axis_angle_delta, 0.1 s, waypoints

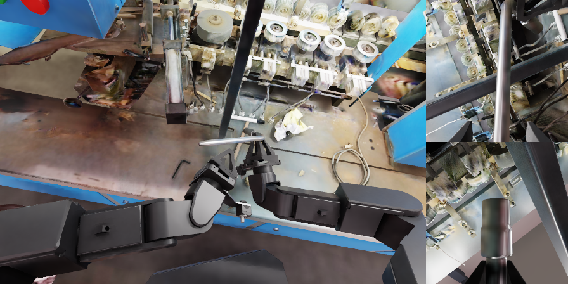R 509 -156 173, 97 -2 25, -10 88 46, 14. L 419 -24 274, 78 -57 -27, -3 40 -92, 38. Camera 230 88 766, 42 -16 -89, -18 -98 9

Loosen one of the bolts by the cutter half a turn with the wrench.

right position: 0.0 0.0 0.0; rotation: 0.96 0.15 0.24 0.3; gripper: 0.0
left position: 1.8 -1.2 -1.0; rotation: -0.13 0.58 0.81 0.7; gripper: 3.8
